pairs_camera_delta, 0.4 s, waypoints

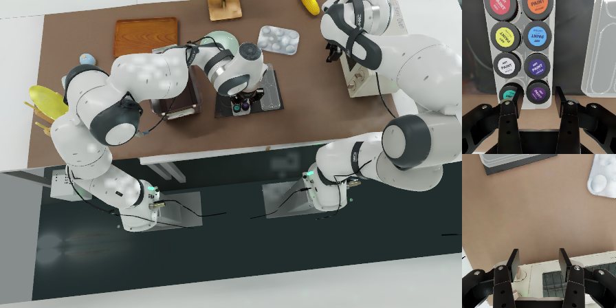R 376 -384 1030, 1 29 96, 8 -95 29, 57. L 63 -213 1139, 2 28 96, 99 -15 3, 46. Camera 1086, -1 -28 -96

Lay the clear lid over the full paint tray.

R: position x=+0 y=+0 z=+0 rotation rx=+0.1 ry=+0.0 rz=+0.0 grip=+1 | L: position x=+6 y=-10 z=-16 rotation rx=-0.1 ry=+0.0 rz=+0.0 grip=-1
